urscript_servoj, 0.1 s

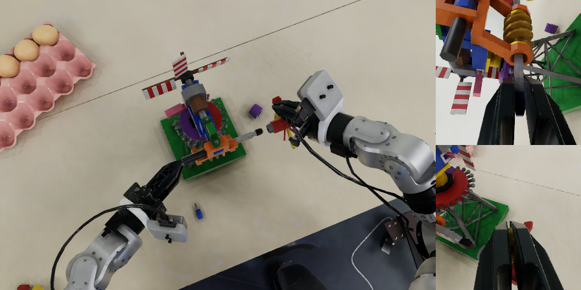R joints -36 -49 0 -14 63 59 4, 357 -129 138, 71 52 -47, 53 -84 -13, 2. L joints -39 53 -43 12 29 -36 10, 324 58 111, 52 -85 -11, -25 -3 -97, 8. Camera 141 53 829, 26 -9 -96, -33 -94 0
servoj([-0.6263, -0.8637, 0.0018, -0.2524, 1.1000, 1.0251, 0.0745]) # right
rq_move(248) # right
servoj([-0.6836, 0.9236, -0.7486, 0.2076, 0.5007, -0.6212, 0.1753]) # left
rq_move(230) # left

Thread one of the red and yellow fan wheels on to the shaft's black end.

servoj([-0.6234, -0.8568, -0.0027, -0.2630, 1.0999, 1.0177, 0.0753]) # right
rq_move(255) # right
rq_move(255) # left
